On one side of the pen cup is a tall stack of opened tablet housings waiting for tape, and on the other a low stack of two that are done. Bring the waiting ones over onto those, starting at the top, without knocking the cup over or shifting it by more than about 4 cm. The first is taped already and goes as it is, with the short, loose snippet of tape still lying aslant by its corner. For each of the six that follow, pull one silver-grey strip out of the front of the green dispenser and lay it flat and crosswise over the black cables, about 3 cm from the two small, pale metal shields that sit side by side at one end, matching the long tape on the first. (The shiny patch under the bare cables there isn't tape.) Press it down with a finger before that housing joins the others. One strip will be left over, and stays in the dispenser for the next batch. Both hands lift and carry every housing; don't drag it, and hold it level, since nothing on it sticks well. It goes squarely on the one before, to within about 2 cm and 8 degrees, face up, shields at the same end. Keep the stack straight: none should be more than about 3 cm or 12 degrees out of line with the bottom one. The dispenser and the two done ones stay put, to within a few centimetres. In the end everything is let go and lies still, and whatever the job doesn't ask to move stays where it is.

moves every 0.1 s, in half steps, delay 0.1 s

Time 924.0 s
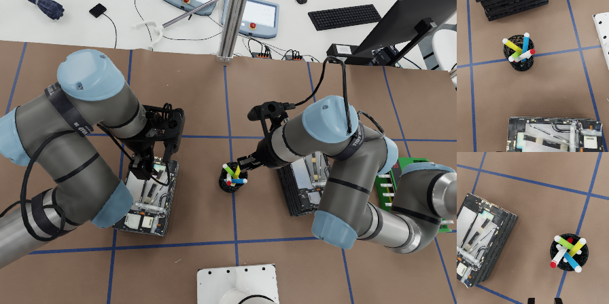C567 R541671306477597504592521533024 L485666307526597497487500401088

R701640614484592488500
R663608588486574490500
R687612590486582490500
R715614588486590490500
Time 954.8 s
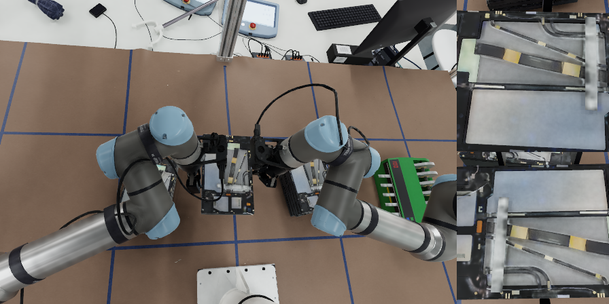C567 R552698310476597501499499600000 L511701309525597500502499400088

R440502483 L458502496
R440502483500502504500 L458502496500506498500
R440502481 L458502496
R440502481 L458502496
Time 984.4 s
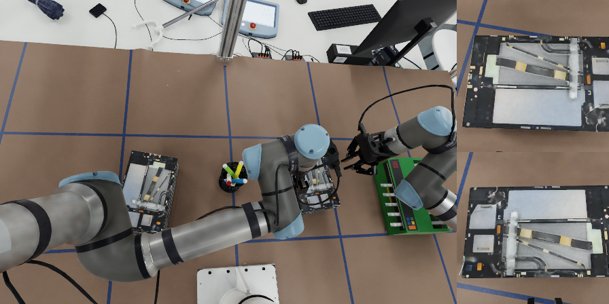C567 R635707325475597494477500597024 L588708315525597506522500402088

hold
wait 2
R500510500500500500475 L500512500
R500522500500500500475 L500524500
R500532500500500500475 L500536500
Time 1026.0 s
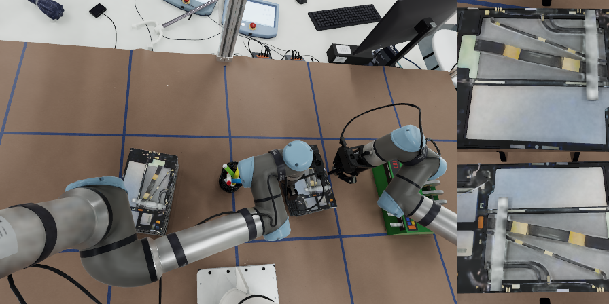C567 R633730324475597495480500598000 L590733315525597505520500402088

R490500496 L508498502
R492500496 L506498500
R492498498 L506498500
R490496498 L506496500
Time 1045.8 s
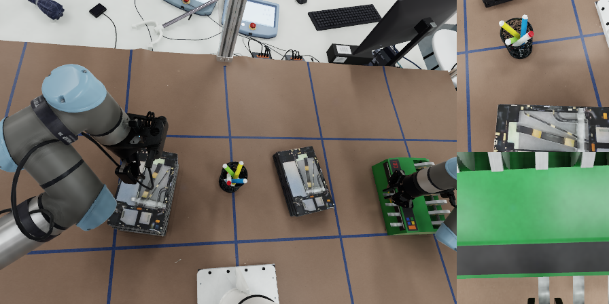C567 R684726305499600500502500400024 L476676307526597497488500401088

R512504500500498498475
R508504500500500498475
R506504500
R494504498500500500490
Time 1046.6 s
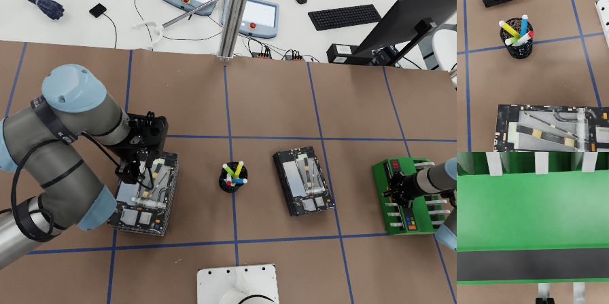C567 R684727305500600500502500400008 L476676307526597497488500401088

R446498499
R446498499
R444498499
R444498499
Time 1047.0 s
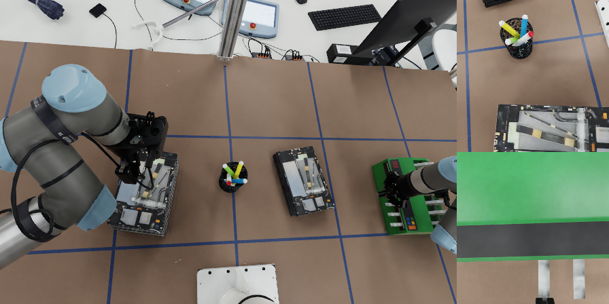C567 R679727305500600500502500400008 L476676307526597497488500401088

R444498499
R448498499
R440486499
R434472501
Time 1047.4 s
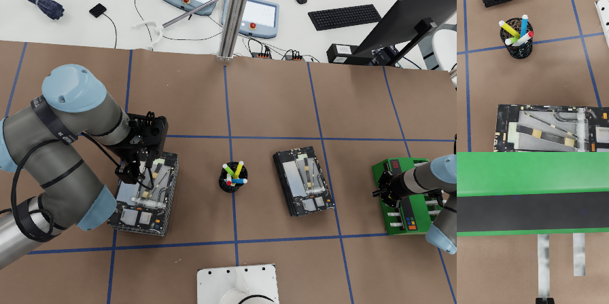C567 R673727305500600500502500400008 L476676307526597497488500401088

R426458501500482502491
R420448503500466500491
R436458503500422500491
R454470501500382500491
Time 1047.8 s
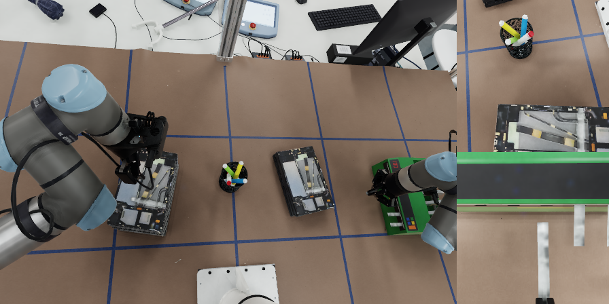C567 R666723305500600500508500400008 L476676307526597497488500401088

R472482500498350500491
R484490500498328500491
R490494500498318500491
R492496500498312502491
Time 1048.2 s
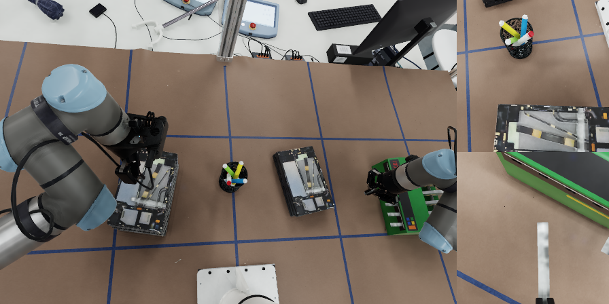C567 R662720305501600500560500420008 L476676307526597497488500401088

R494496500500306502491
R494496500500302502491
R494496502500296502491
R496498500500292502491
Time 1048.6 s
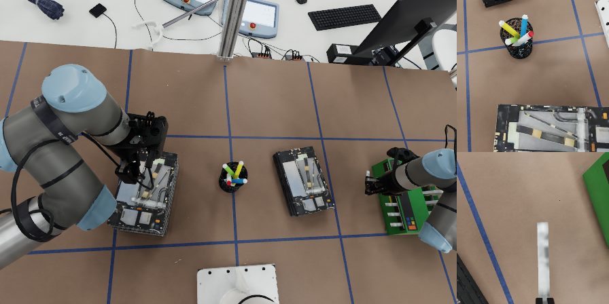C567 R661720305501600500598499479008 L476676307526597497488500401088

R498498500500334500491
R498498500500374500491
R498498500500416500491
R498498500500452500491
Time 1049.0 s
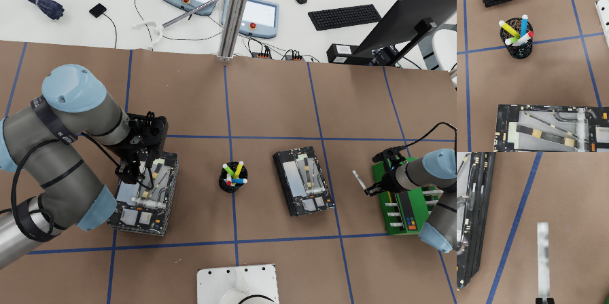C567 R661720305500600500590500544008 L476676307526597497488500401088

R498498500500476502491
R498498500500490502491
hold
hold
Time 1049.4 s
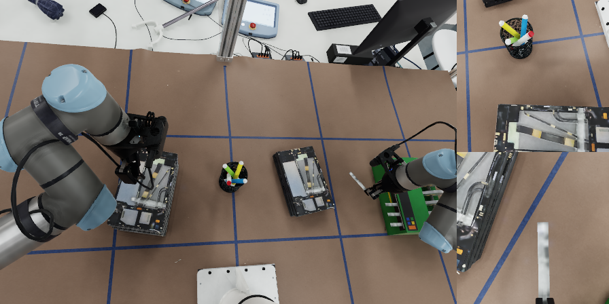C567 R661720305500600500582500557008 L476676307526597497488500401088

hold
hold
hold
hold
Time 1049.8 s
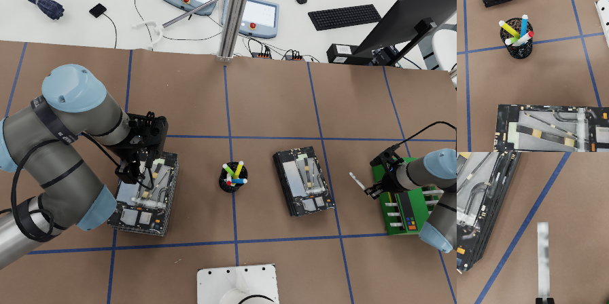C567 R661719305499600500582500557008 L476676307526597497488500401088

R498502500500498498491
R490506504500488498491
R478510506500476498491
R462516510500458500491
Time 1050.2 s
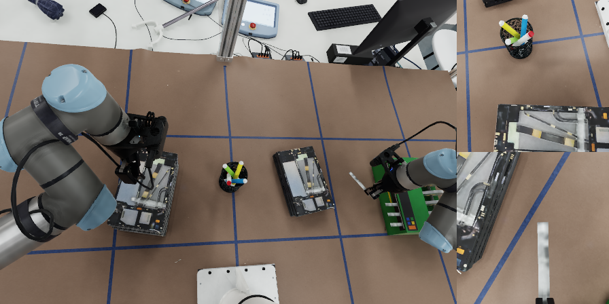C567 R661720306500600500582500558008 L476676307526597497488500401088

R446522513500444500491
R432526517500430500491
R420528519500418500491
R410530519500408498491
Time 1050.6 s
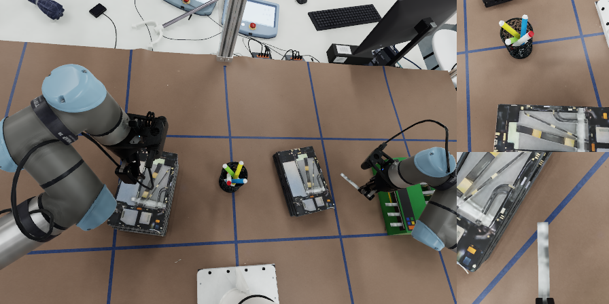C567 R655722307500600500568500574008 L476676307526597497488500401088

R402530519500402498491
R398528517500400500491
R396526515500402500491
R398524511500406500491
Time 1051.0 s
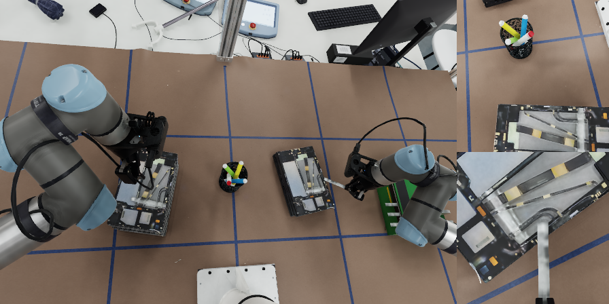C567 R643726310500600500529500596008 L476676307526597497488500401088

R404522509500412500491
R414518507500422500491
R428514503500436500491
R446510501500452500491
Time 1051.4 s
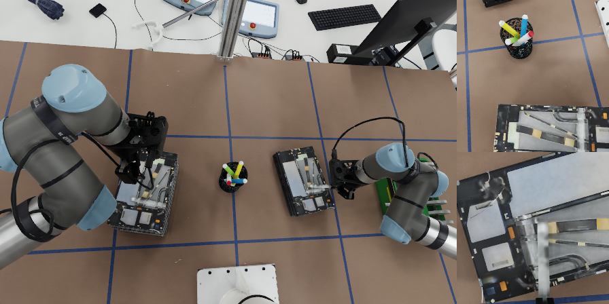C567 R633728311500600500498500600008 L476676307526597497488500401088

R464508500500468500491
R478504500500482500491
R488504500500490500491
R494502500
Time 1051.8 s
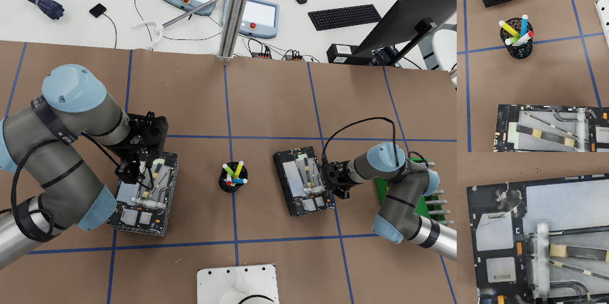C567 R628729311500600500483500598008 L476676307526597497488500401088

R496502498
hold
hold
hold
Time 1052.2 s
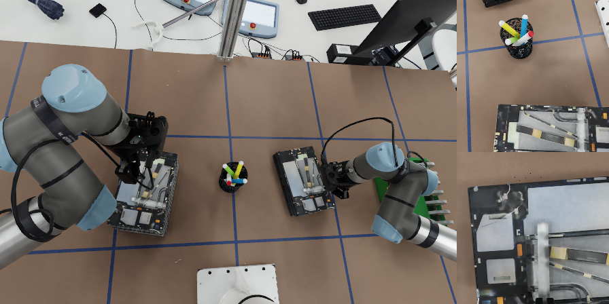C567 R627729311500600500481500598008 L476676307526597497488500401088

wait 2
R500506500
R500514500
R500516500
R500518500
R500514500500500500516
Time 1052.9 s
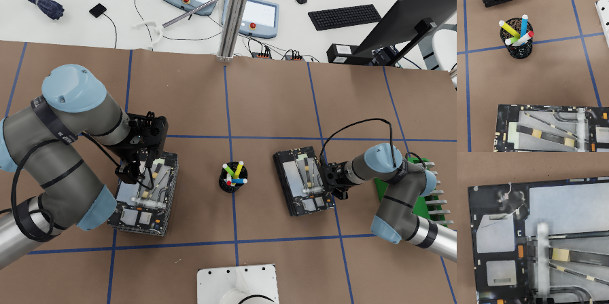C567 R627730311500600500481500598008 L476676307526597497488500401088

R500510500500500500516
R500506500500500500516
R500502500500500500516
R498498500500500500507
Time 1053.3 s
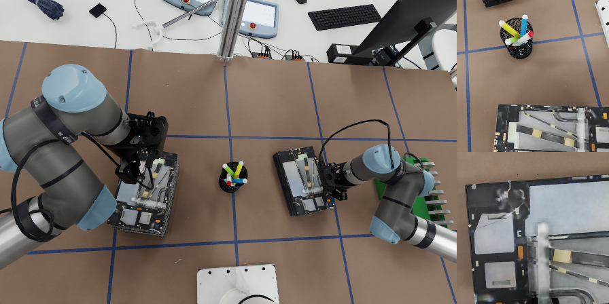C567 R627732311500600500481500598021 L476676307526597497488500401088

R496494502
R488494504
R482494506
R476496508
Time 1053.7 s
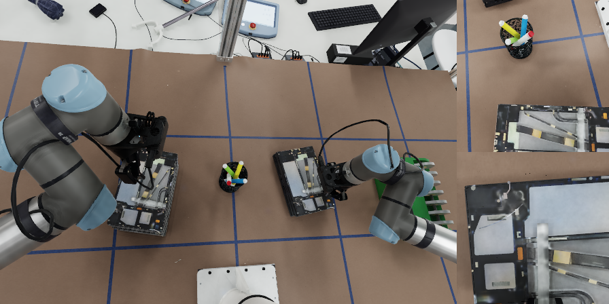C567 R627732311500600500481500598024 L476676307526597497488500401088

R472498508
R470500510
R470500508
R470500508
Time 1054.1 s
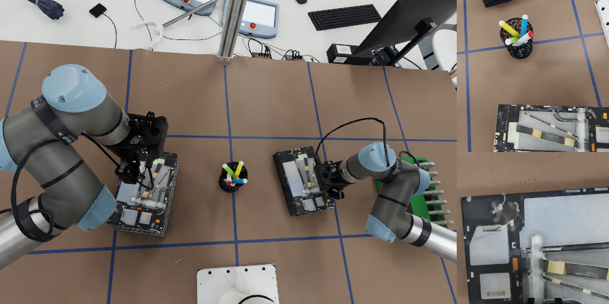C567 R623731312500600500481500598024 L476676307526597497488500401088

R470500508
R470500508
R478502506
R486502504
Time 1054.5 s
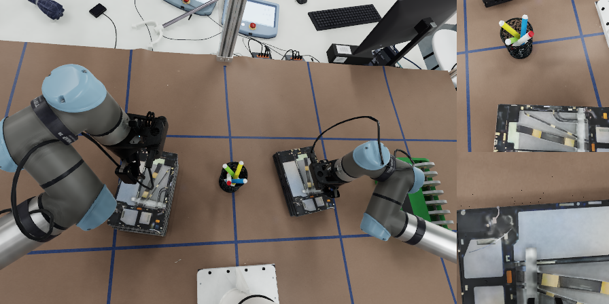C567 R620731313500600500481500598024 L476676307526597497488500401088

R492502504
R496502502
hold
R500502500
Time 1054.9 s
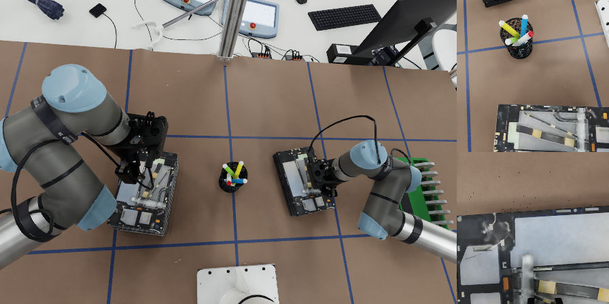C567 R618732313500600500481500598024 L476676307526597497488500401088

hold
R502502500
R502502500
R502504500
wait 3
R500504500
hold
hold
R500500500
hold
R500498500
R502496498
R502494498
R502492498
R502494498
R508486504
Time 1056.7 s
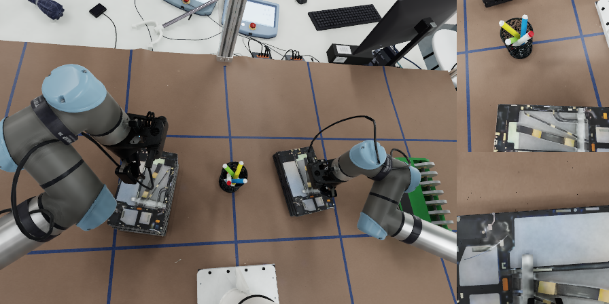C567 R618732313500600500481500598024 L476676307526597497488500401088

R512476508
R540452528498496516500
R565430549494494530500
R587414565492492544500
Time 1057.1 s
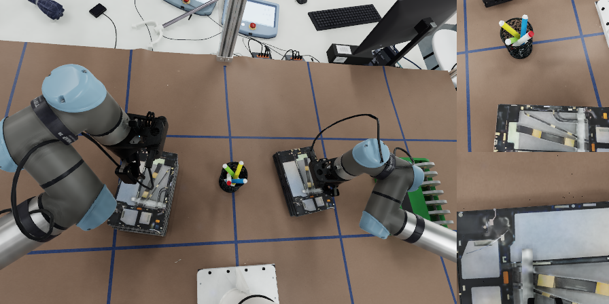C567 R620730314499600500480500598024 L476676307526597497488500401088

R603404575489490552500
R583426559492492542500
R562448541494494530500
R536468522496496518500
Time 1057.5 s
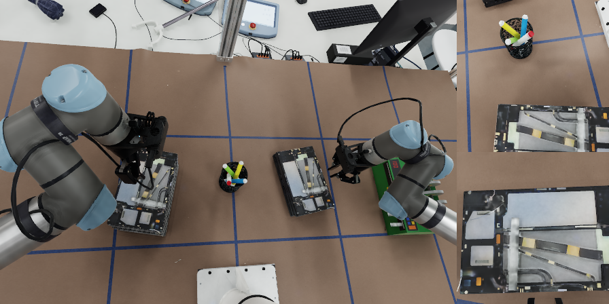C567 R632719323478598495477500597024 L476676307526597497488500401088

R520482512498498508500
R510490506
R506494504
R502498502
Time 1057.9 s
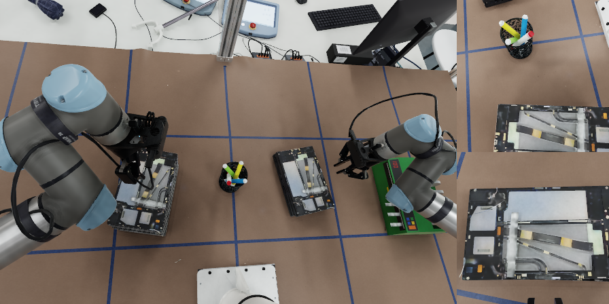C567 R634717324475597494476500597024 L476676307526597497488500401088

hold
hold
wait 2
L512508506
L542528526500496502500
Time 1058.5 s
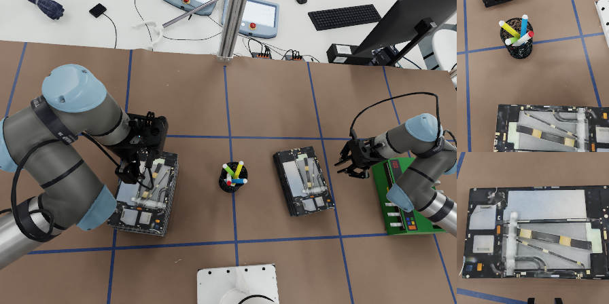C567 R634717325475597494476500597024 L476676307526597497488500401088

L591560551500490504500
L655592576500484506500
L725622588500478508500
L695600572500480506500
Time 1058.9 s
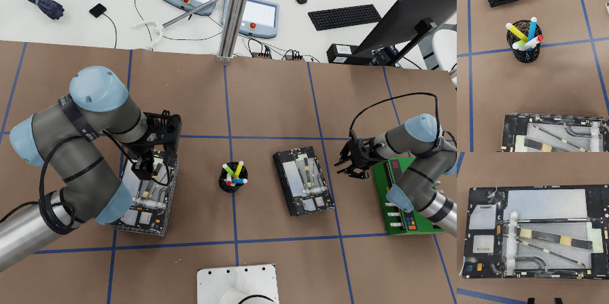C567 R634717324475597494476500597024 L486682312525597498491500400088

L745610565500476504500
L688578542500482502500
L746588533500478502500
L690564518500484500500
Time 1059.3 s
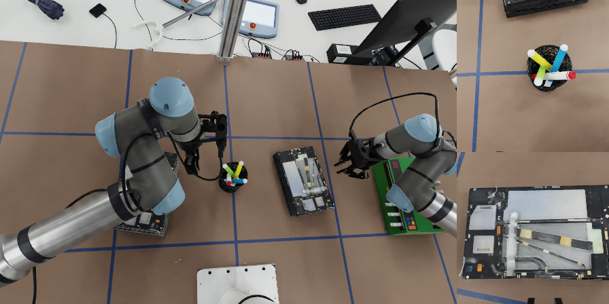C567 R634717324475597494476500597024 L512694321523597500500500400088

L752570507500478500500
L696550500500482498500
L750552485502478498500
L782546465502474496500
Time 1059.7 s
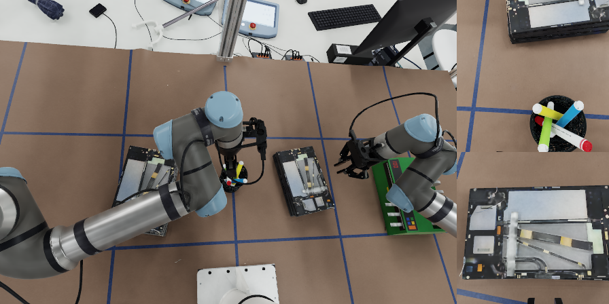C567 R634717324475597494476500597024 L539703323522597502509500400088

L732534467502480496500
L741524453500478494500
L719514446500480494500
L681508452500484496500
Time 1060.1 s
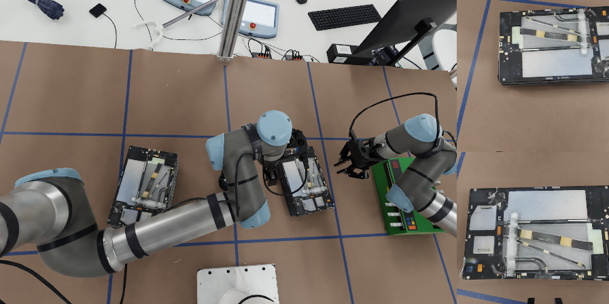C567 R634717324475597494476500597024 L568707319524597505518500402088

L628502463500488496500
L578500477500492498500
L542500486
L520500492
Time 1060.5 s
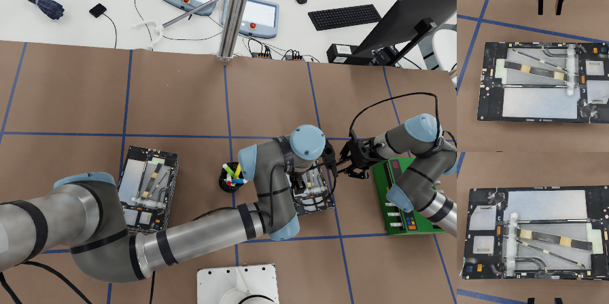C567 R634717324475597494476500597024 L586708314525597506524500403088

L510500496
L506500498
hold
hold
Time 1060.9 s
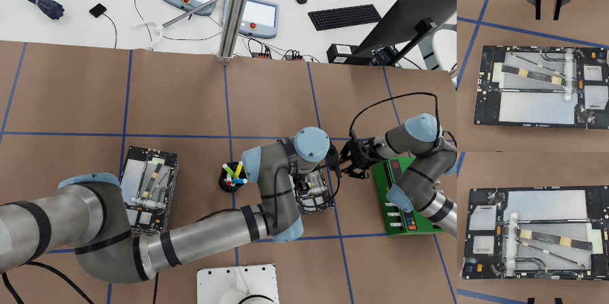C567 R634717324475597494476500597024 L587708313525597506524500403088

hold
hold
hold
R500506500500500500475 L498512500
R500514500500500500475 L498524500
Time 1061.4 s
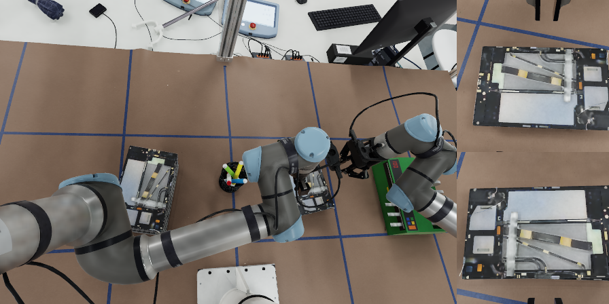C567 R634717324475597494476500597024 L588708313525597506524500403088

R500520500500500500475 L498536500
R502528500 L498546500
R500530500500500500490 L498550500
R500532500 L498552500
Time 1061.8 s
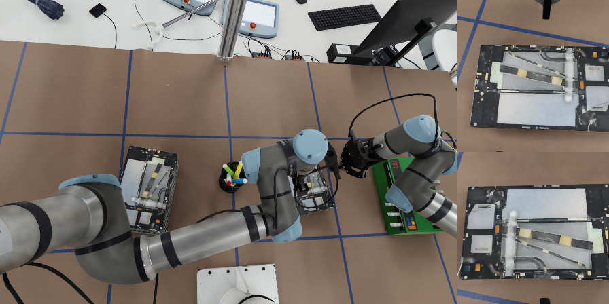C567 R634719325475597494476500597000 L588711314525597506524500403088

R498528500 L498546500
R498528498 L498546500
R498528498 L498548500
R498530498 L498550500
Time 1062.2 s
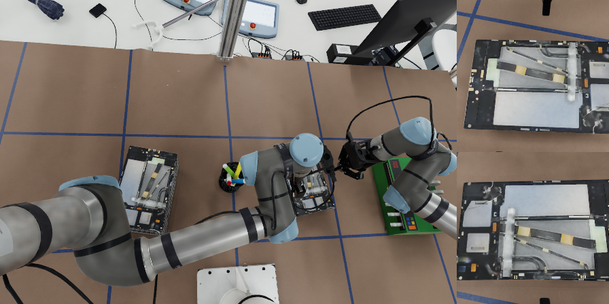C567 R634722325475597494476500597000 L588717314525597506524500403088

R498530498 L498552500
R498532500 L498552500
R498532500 L498552500
R498528500 L498546500
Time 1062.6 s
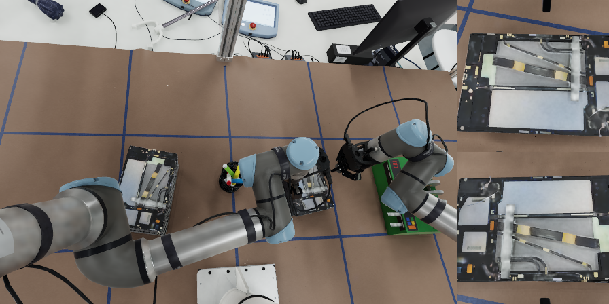C567 R634725325475597494476500597000 L588722314525597506524500403088

R498528498 L498548500
R498528498 L498548500
R498530498 L498550500
R498530498 L498550500
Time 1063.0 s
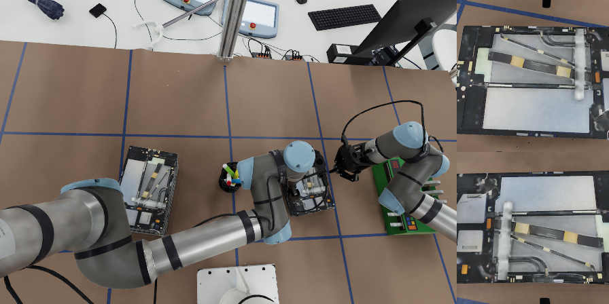C567 R634728325475597494476500597000 L589728314525597506524500403088

R498532498 L500552500
R498528498 L500546498
R496530498 L502542500
R494532498 L504536500
